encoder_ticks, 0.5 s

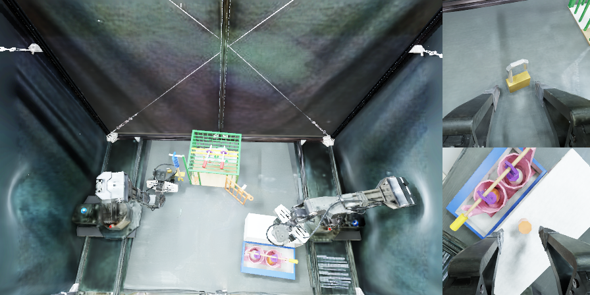R joints 9 -36 41 14 64 -31, -88 -240 201, -27 30 -91, 78 62 -3, 40. L joints 11 16 65 102 57 -169, 221 265 11, 86 -12 -49, -14 -99 -1, 44. Camera -216 10 1234, 44 -1 -90, 1 -100 2
2156,1636,2512,2205,2780,1694,40,2168,2225,2782,3209,2699,126,44

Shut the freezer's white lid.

2170,1656,2534,2194,2731,1706,40,2168,2225,2782,3209,2699,126,44
